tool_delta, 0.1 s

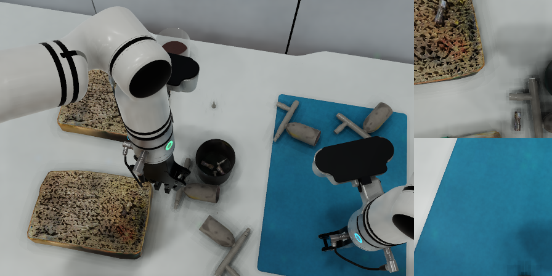R 208 755 176, -2 99 10, 99 0 17, 2. L -69 721 261, 2 100 -5, 95 -3 -32, 13. Camera 775, 0 90 43, 100 0 0

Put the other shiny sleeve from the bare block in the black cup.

R500500500500500500498 L495496504501499499501
